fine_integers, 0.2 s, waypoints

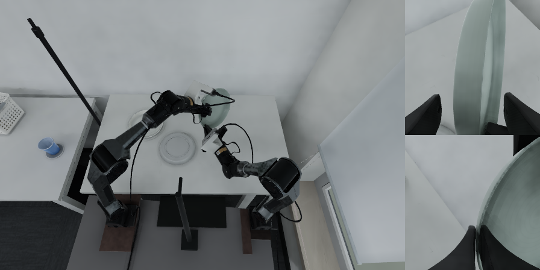R 324 -66 195, 89 45 -5, 34 -60 72, 2. L 368 -48 282, 51 -45 -73, -55 -82 12, 55. Camera -190 -47 964, 53 0 -85, 2 -100 1
32434,-6599,19537,17058,12603,19912,210,36782,-4829,28216,25628,-7182,9411,5464

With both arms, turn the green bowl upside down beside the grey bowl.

32453,-6516,18529,17175,12872,19665,0,36783,-4263,28118,25715,-7228,9384,4042
